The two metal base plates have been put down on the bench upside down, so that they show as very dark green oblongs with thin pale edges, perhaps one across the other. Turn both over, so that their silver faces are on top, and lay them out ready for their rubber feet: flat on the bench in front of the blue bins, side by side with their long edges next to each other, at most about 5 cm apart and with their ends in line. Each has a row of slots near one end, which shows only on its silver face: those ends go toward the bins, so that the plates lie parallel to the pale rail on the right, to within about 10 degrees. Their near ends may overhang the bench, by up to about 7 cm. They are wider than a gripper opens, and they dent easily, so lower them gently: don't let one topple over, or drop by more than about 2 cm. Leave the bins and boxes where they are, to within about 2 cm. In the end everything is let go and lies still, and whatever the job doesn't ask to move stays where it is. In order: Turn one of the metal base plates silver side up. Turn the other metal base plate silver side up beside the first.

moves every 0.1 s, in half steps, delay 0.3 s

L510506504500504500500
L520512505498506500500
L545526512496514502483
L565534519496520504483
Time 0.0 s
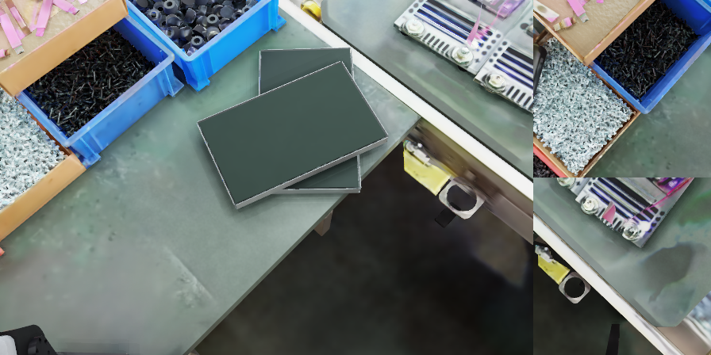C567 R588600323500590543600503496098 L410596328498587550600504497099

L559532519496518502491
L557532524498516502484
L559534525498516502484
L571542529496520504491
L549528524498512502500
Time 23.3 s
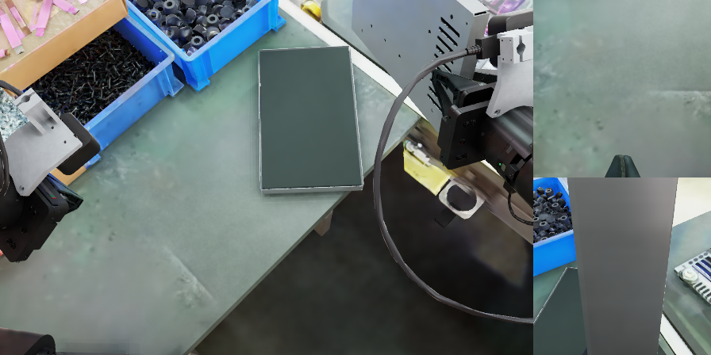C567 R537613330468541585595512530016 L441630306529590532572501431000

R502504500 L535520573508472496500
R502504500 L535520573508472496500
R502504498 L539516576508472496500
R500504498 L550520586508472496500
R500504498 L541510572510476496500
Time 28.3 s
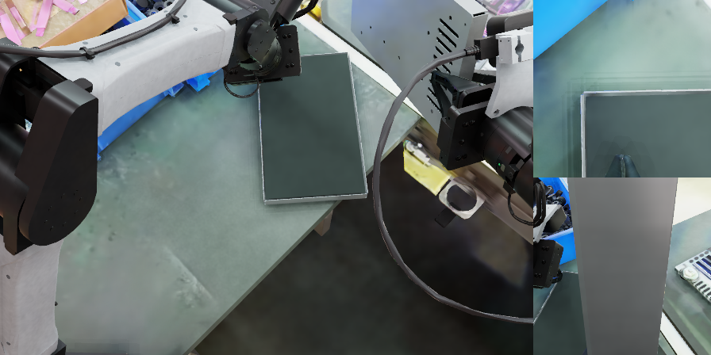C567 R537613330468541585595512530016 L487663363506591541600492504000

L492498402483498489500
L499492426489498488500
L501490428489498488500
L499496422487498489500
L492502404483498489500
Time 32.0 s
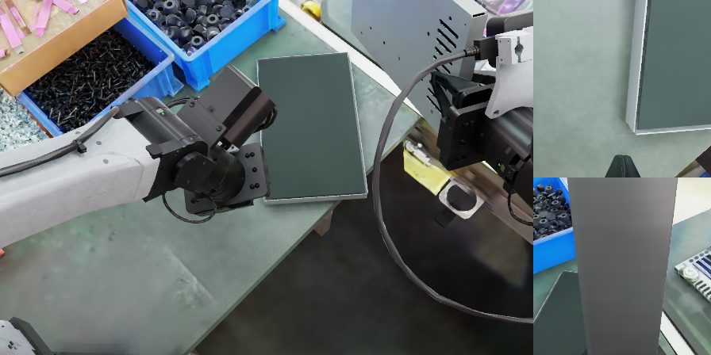C567 R537614330468541585595512530016 L481665317522596515596476512000

L548530508500498500500
L568516503502492500500
L580506499502488498500
L578502499502482500500
L576504503502478500500
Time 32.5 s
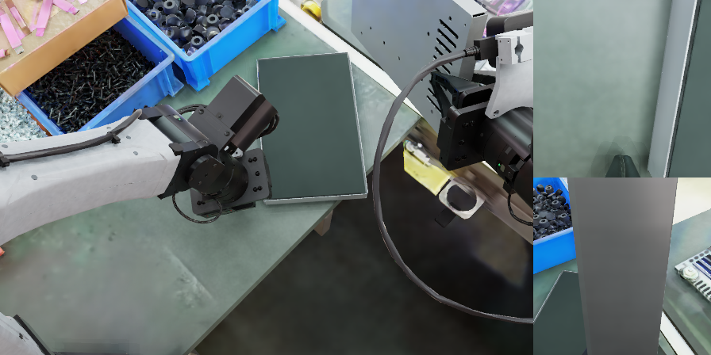C567 R537614330468541585595512530016 L483673317521597513597478513000

L574506505502476502500
L570508503502476504500
L568510505502476504500
L560510507500478504500
L542510510500480506500
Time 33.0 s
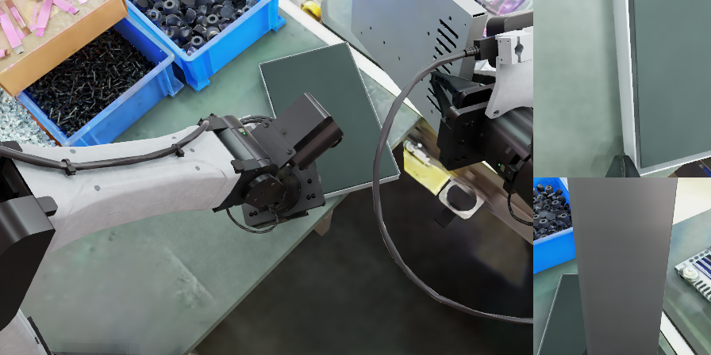C567 R537614330468541585595512530016 L500673314522596515595475519000

L531512513500482508500
L521516511500484510500
L516520509500488510500
L512520505498490510500
L508518506500492510500
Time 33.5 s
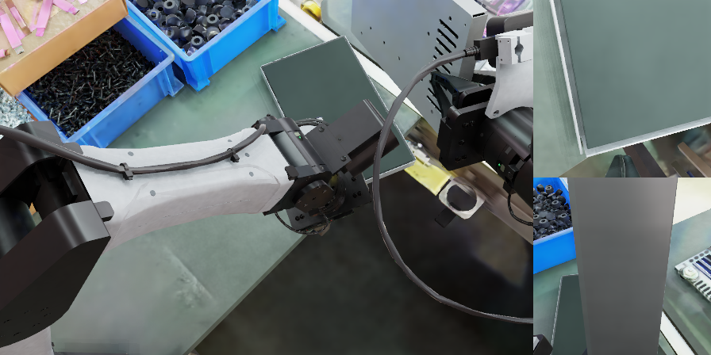C567 R537614330468541585595512530016 L513672315523596518592473529000

L504518508500492510500
L504518508500492510500
L504520508500492510500
L506520508500494510500
L502520506500496510500
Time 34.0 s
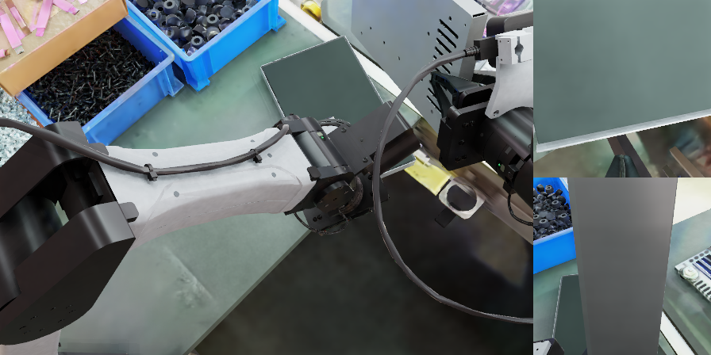C567 R537614330468541585595512530016 L517672314522596518591473532000

L496518506500496510500
L492518506500496510500
L490518506500496510500
L492518508500498510500
L492518508500498510500
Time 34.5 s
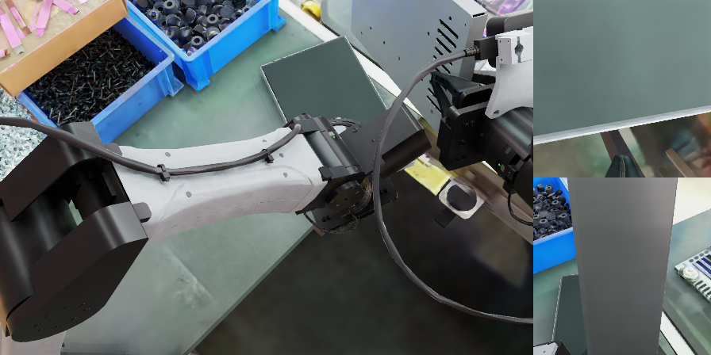C567 R537614330468541585595512530016 L519672314521596518590473534000

L492516506500498508500
L492512504500500506500
L494504502
hold
hold
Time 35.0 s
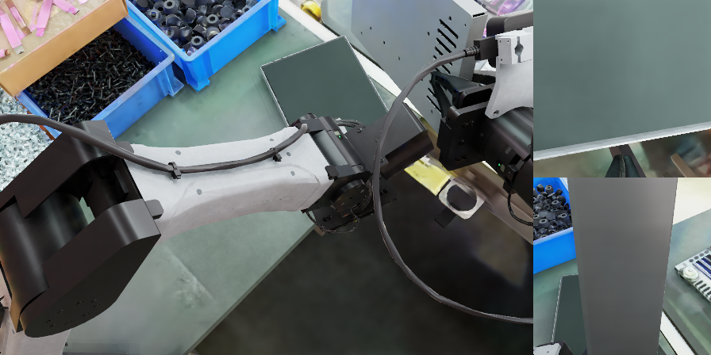C567 R537614330468541585595512530016 L518674315518597518591477535000

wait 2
L488498497
L477496489
L451494476
L430484467
L443468474504500494500
L442466501506500492500
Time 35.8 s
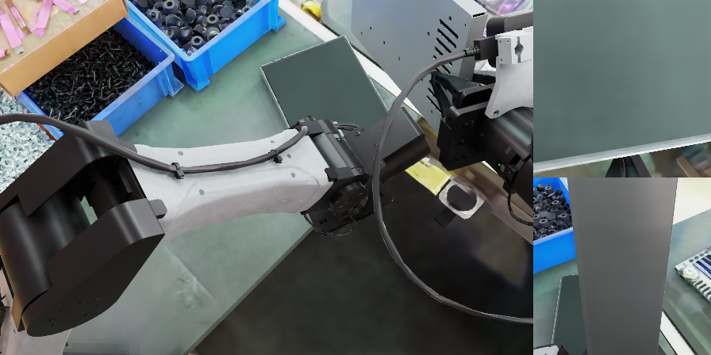C567 R537614330468541585595512530016 L514677313514598517592481535000

L433478519506500494500
L441486523504500496500
L456488544504502496500
L477490561504506494500
L484490557504506494500
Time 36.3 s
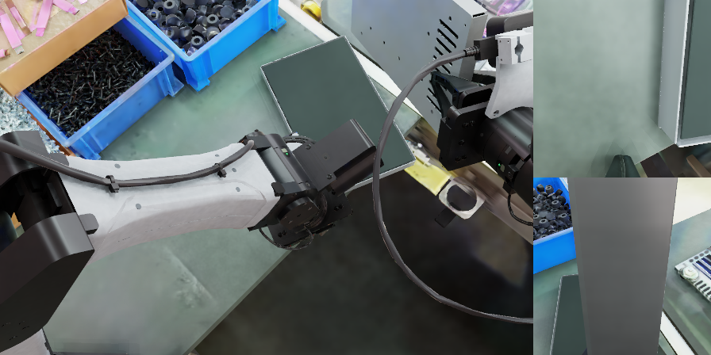C567 R537614330468541585595512530016 L500674312514597518591480537000

L510492554502506492500
L536500540500508494500
L557504528498504494500
L563504517498498496500
L560502507496490498500
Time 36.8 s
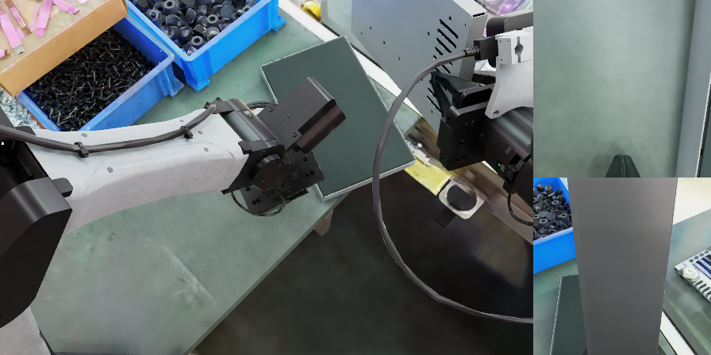C567 R537614330468541585595512530016 L497673323515597520590478537000

L562500501496486498500
L552498500498486496500
L536500498500488496500
L514488493500492498500
L502474490500494498500
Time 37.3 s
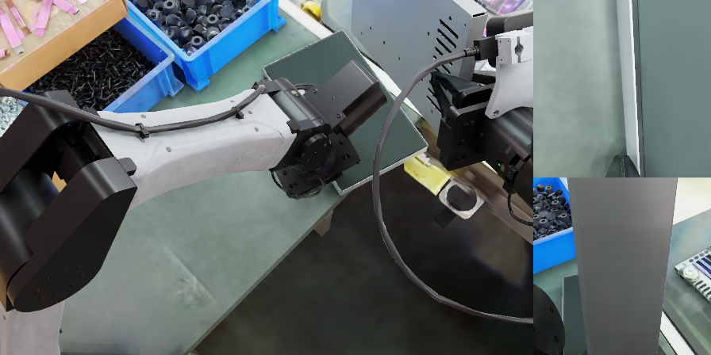C567 R537614330468541585595512530016 L509674327515597520589478541000

L487442481
L477410473498496498500
L456380464498490492514
L438364459495482488508
L418370452489476488516
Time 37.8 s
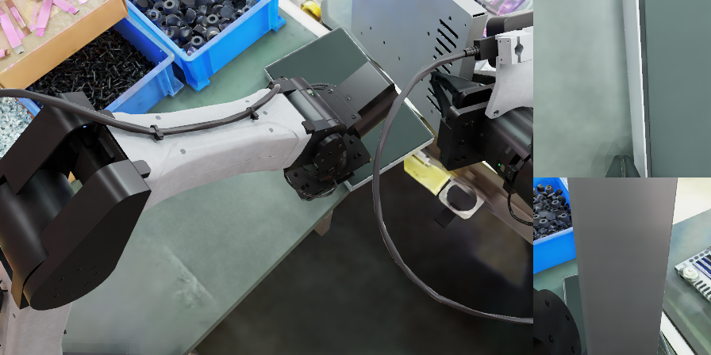C567 R537614330468541585595512530016 L509671326513597519587480544000

L401388444483472489509
L389404443478468491518
L385408441476466491511
L389406439474466489517
L391406435473466487511
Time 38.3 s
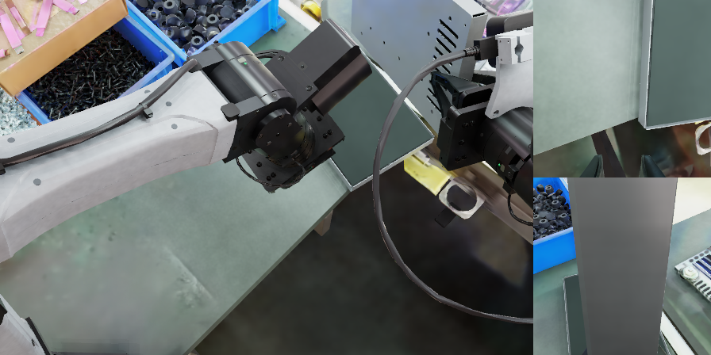C567 R537614330468541585595512530016 L498647320518596521580473553021

L391406433473466487517
L393402433473468487511
L399400436475470485516
L403402436475470485510
L425428439477478489509
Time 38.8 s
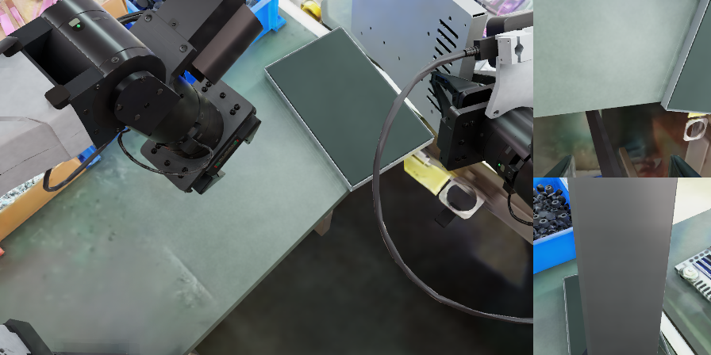C567 R537614330468541585595512530016 L478628313521597515564475572048

L446450444480484491500
L472476455484492493500
L487490467488496495500
L495492476492498494500
L499490482496498492500
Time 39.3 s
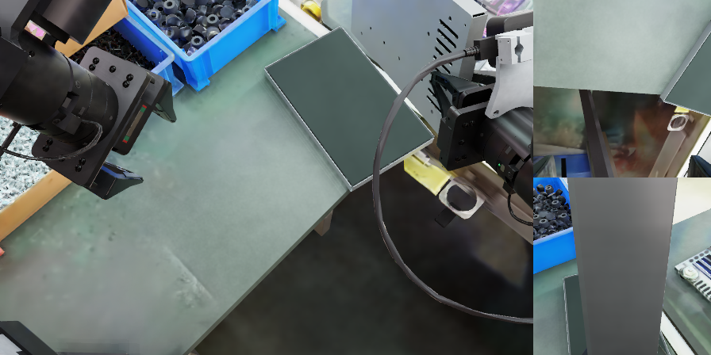C567 R537614330468541585595512530016 L463612306524596511550478584063

L501490486498498492500
L501490488498498492500
L500492490500500494500
L500494492
L500498496
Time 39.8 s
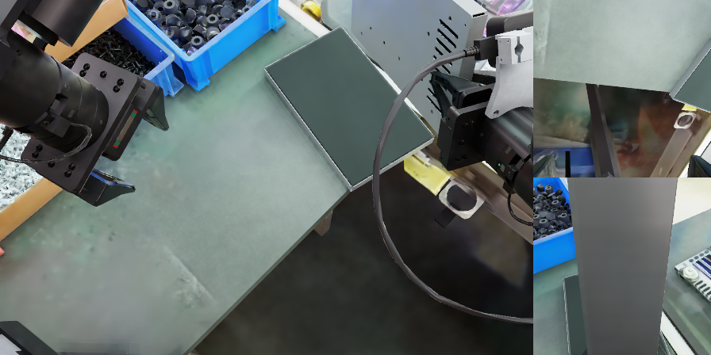C567 R537614330468541585595512530016 L462611304525597508549480585063

hold
hold
hold
hold
hold
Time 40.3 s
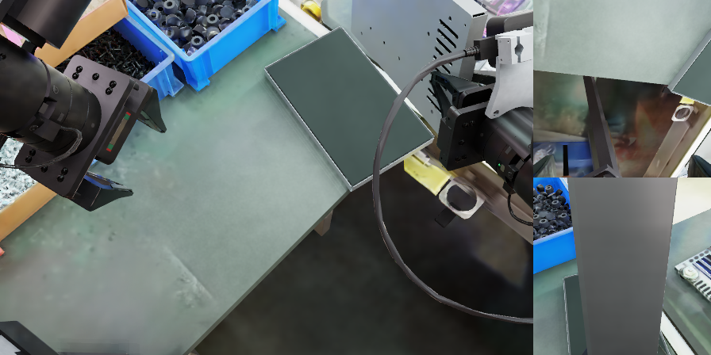C567 R537614330468541585595512530016 L462610303527596508548479585063

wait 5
R492502496502496500490
R486506493504492500490
R467514481510482498490
R449520472514472493490
R428520463518462493490
R420512461524456495490
R441496473522466499490
R439496473524466499490
R431498471524464499490
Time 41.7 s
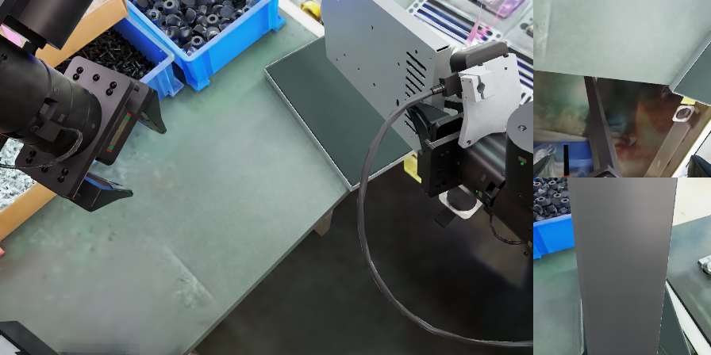C567 R529621326459541581590506542016 L462610303527596508548479585063

R441498477520468499490
R435508471520464497490
R432508467522462497490
R441502473520468499490
R434504467520464499490
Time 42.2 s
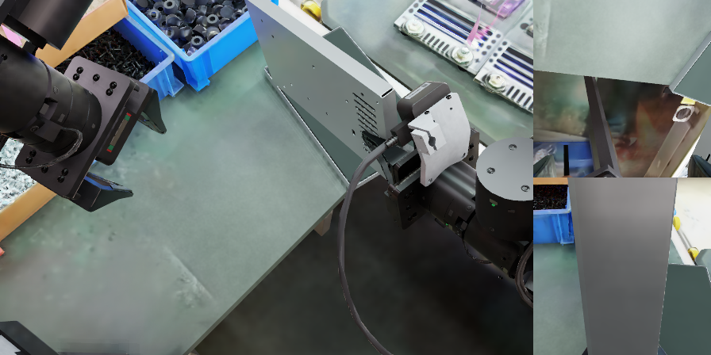C567 R518625320443535574579498562016 L462610303527596508548480585063

R430502465522460499490
R443496470520468501490
R436502465518464499490 L508504508
R434502463520462501490 L517506515
R438500467520466501490 L538512534
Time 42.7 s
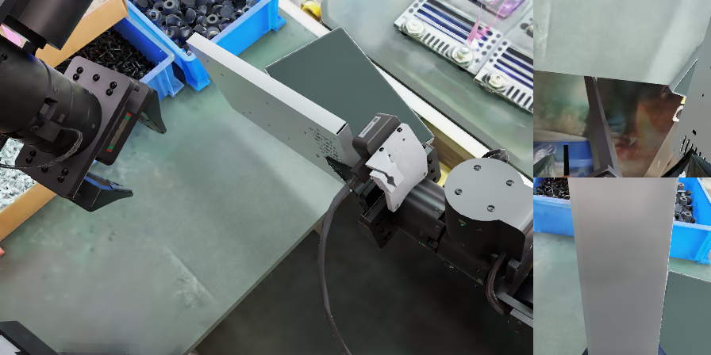C567 R507630315431533565566489575016 L462610303527596508548480585063

R451500468516470501490 L556516550
R469488477512480503490 L554508550
R479482487510486506490 L554510544508500494495
R485484489506490506490 L546512536510498494495
R490488490504492506490 L544514534510500494500
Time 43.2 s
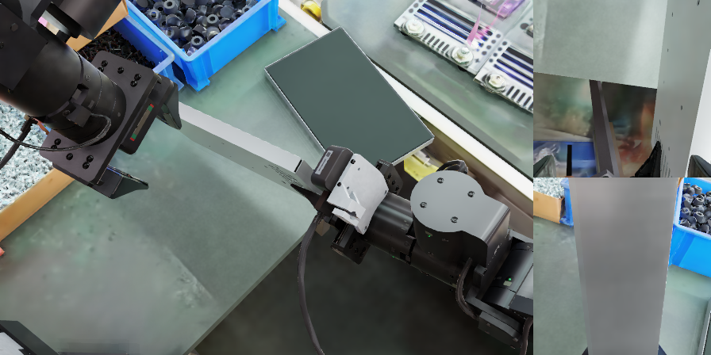C567 R497634310421531554550481584016 L467615308524597503549485586063

R492492490502494504490 L535514526508500496500
R492494490502494504490 L527520521506500498492
R494498492 L523522513504500500492
R496500492 L519522511504500500495
R498500496 L519520511
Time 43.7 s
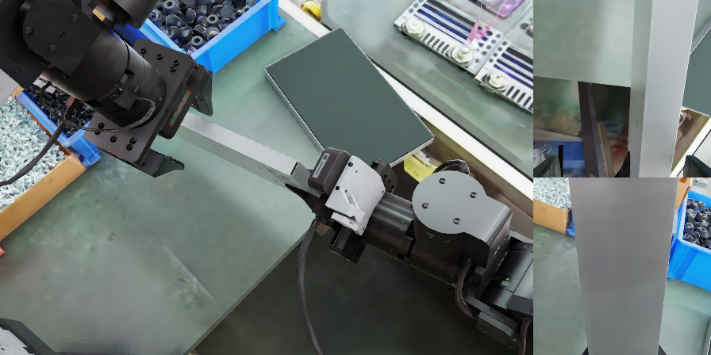C567 R496632310420528553549480585016 L472618312526596506548482586057

L517518511
L516514509
L516514509
L516514507
L514512507
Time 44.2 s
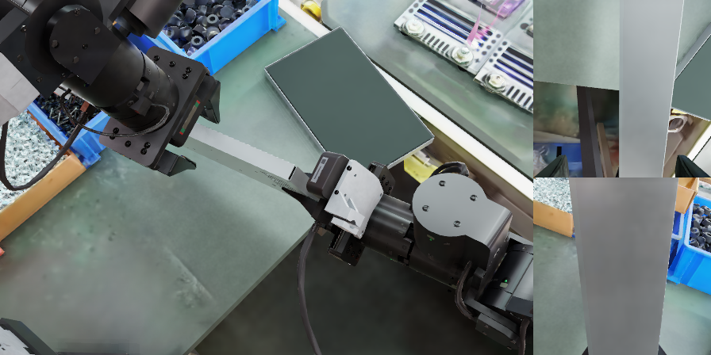C567 R496632309418527551547480586016 L473622313526596505548482586051

L512508507504500500479
L510502508504500500479
L510502506504500500489
L510502506
L508502506
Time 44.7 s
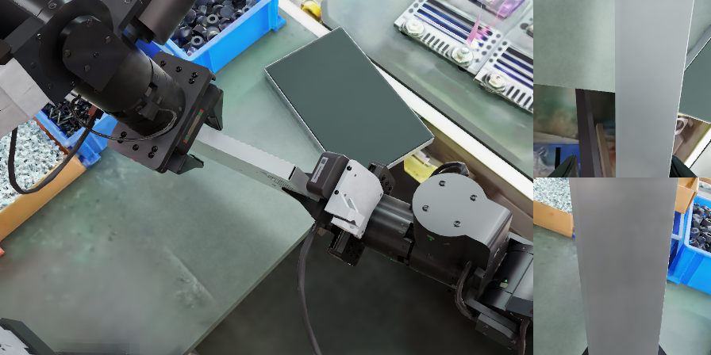C567 R496632309418527551547480586016 L474624313527596506547482586031

L508502504
L504500504502500500470
L502500502502500500470
L500500500500502500485
L500500498500502500485
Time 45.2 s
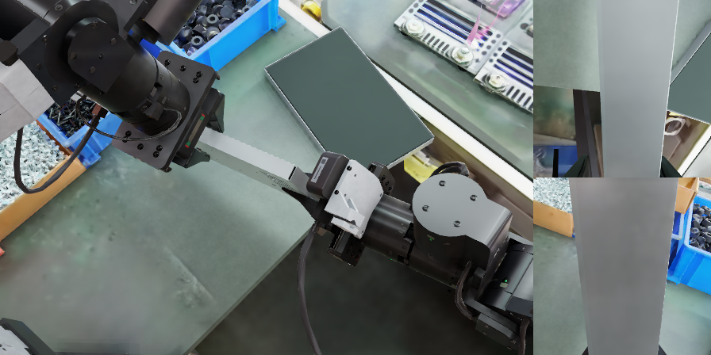C567 R496632309418527551546480586016 L475624314527596508547480586016

L500500498500502500485
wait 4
R500500500500500500530
R500500500500500500530
R500504500498500498524
R504524498494500490500 L502492502
R504530498491500488500 L504490504
R504530498491500488500 L504490504
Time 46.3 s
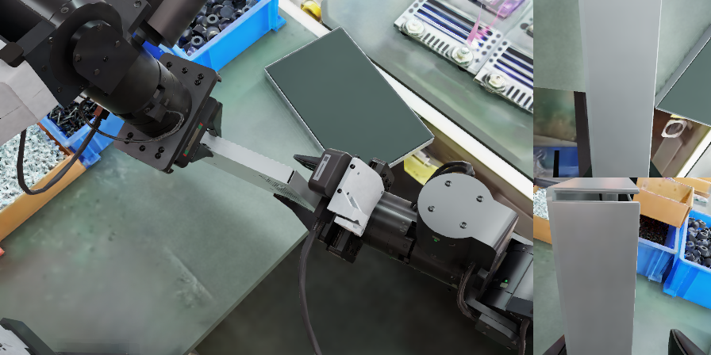C567 R495628309417521552548479585045 L475626314525597506548482586016

R518524489494500490500 L504492504
R531516481494500492500 L504492504
R547506472496500494512 L504492504
R555514468496500492512 L502492504
R551530468491500488506 L502492504
